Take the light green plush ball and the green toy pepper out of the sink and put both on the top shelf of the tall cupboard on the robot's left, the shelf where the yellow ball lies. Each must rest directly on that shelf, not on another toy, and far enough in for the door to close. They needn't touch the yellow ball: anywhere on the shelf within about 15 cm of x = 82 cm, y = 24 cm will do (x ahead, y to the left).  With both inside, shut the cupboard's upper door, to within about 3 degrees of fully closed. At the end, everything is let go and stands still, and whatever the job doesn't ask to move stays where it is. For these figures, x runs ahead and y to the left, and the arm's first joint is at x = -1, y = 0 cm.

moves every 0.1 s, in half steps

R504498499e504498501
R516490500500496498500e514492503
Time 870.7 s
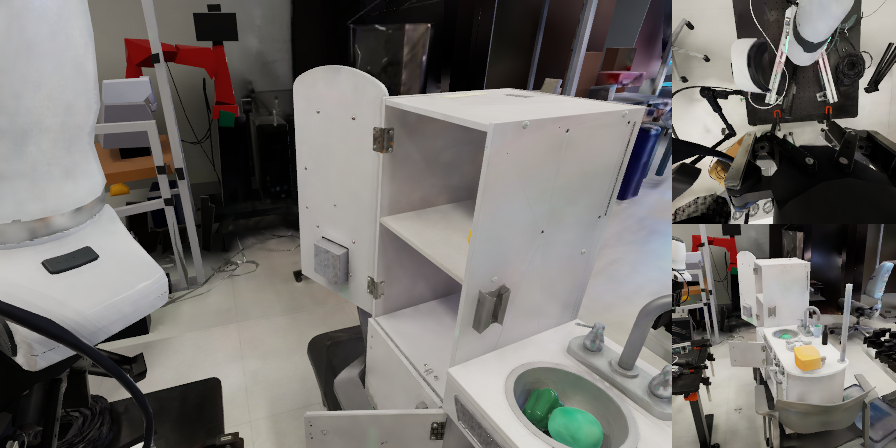C525 R449572294481598501476494597089e345483284

R539478502500492498500e531482508
R565464502499486496500e554472514
R597452506500478494500e581460521
R625444511500472494500e609452528
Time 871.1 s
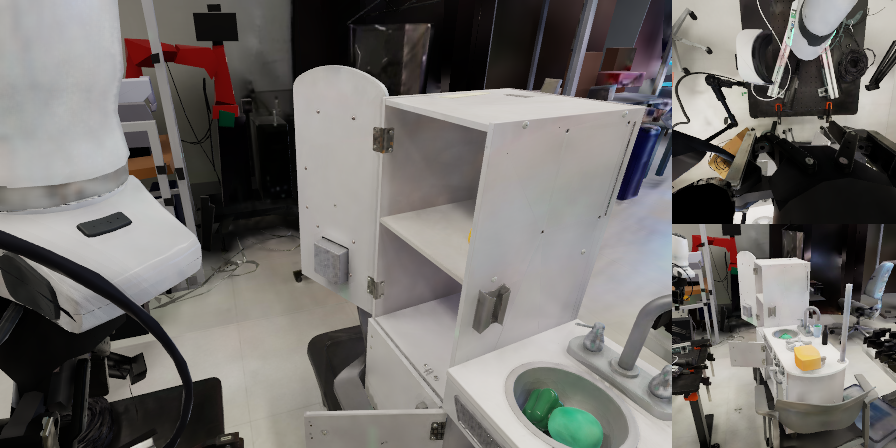C525 R457568294484599500470495595089e349481285

R648440517499466496500e636448534
R671442527501462496500e659448538
R692448539503458497500e681456542
R710458549503452497500e697466544
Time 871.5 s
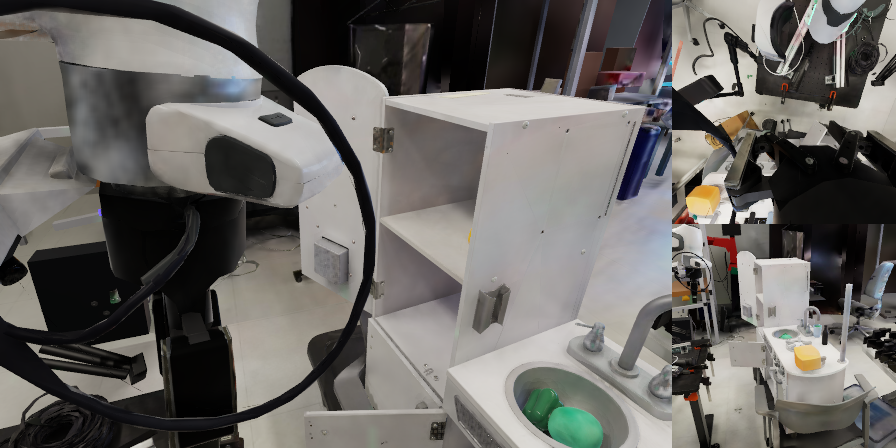C525 R478559298490599497453498588089e367475289

R725470557505448497500e711480545
R735484568505444497500e722500546
R740500577509442496500e728520545
R742518586512440495500e729540542
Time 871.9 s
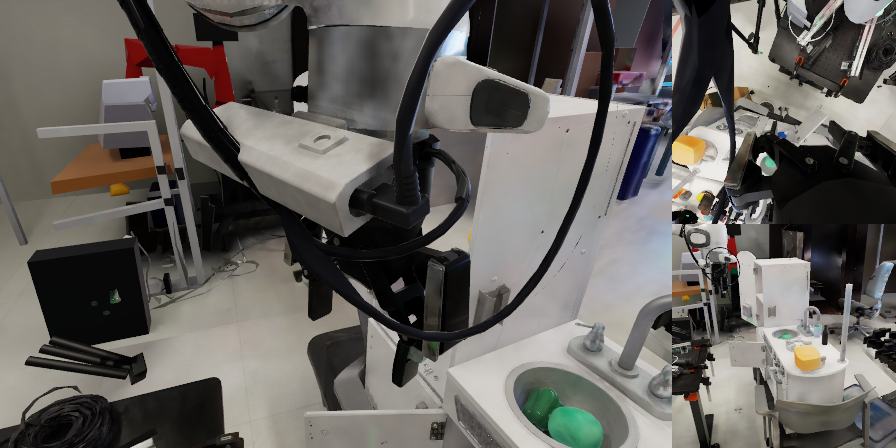C525 R509557308495600496430500572089e394474295

R740534594514440495500e725562539
R733548596516440494500e719582533
R725562598518440492500e709602528
R713572597521442491500e696618525
